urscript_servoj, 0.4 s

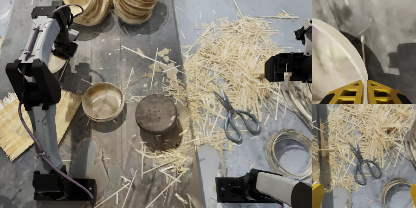R joints -12 77 99 -83 -6 -10, 279 -350 321, 49 1 -87, 1 -100 -1, 94. L joints 2 148 141 -80 -17 17, 506 380 71, 5 30 -95, -23 -92 -31, 1. Camera -23 -14 801, 40 2 -92, 0 -100 -2
servoj([-0.2046, 1.3425, 1.7201, -1.4527, -0.1064, -0.1801]) # right
rq_move(0) # right
servoj([0.0434, 2.5778, 2.4635, -1.3898, -0.2962, 0.2891]) # left
rq_move(251) # left

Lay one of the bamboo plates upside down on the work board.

servoj([0.0754, 2.4919, 2.3785, -1.2797, -0.2518, 0.2494]) # left
rq_move(255) # left
